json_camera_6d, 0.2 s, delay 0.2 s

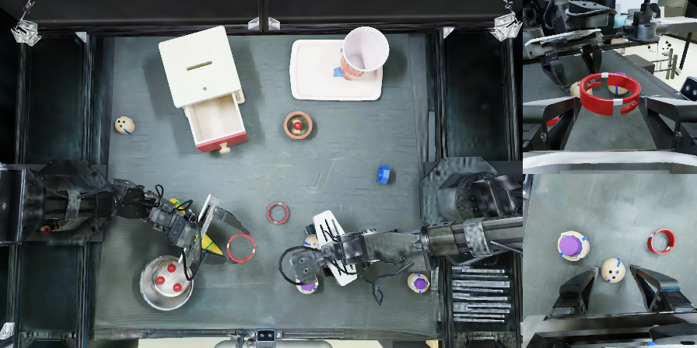R 121 169 809, -35 21 91, -36 -93 7, 61. L -45 154 737, 90 42 9, -42 91 -7, 56. Camera 849, -1 -8 -100
{"right": {"position": [0.121, 0.169, 0.809], "rotation": [-0.864, 0.303, -0.402, -0.360, -0.930, 0.072], "gripper": 0.061}, "left": {"position": [-0.045, 0.154, 0.737], "rotation": [0.111, -0.022, -0.994, -0.419, 0.906, -0.067], "gripper": 0.056}}

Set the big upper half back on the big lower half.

{"right": {"position": [0.125, 0.170, 0.821], "rotation": [-0.868, 0.305, -0.391, -0.360, -0.930, 0.074], "gripper": 0.062}, "left": {"position": [-0.045, 0.154, 0.737], "rotation": [0.111, -0.023, -0.994, -0.418, 0.906, -0.068], "gripper": 0.016}}
